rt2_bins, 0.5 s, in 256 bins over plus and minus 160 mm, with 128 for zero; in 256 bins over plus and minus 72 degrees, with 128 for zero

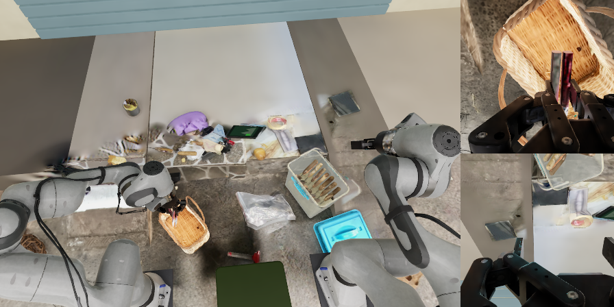R 352 -450 577, 52 -1 -86, 1 100 0, 88. L 299 274 203, -16 -3 -99, -1 -100 3, 22. Camera -100 46 1378, 50 -3 -87, -9 -100 -2

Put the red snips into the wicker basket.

0 128 128 128 128 128 128 0 129 128 99 128 128 128 255
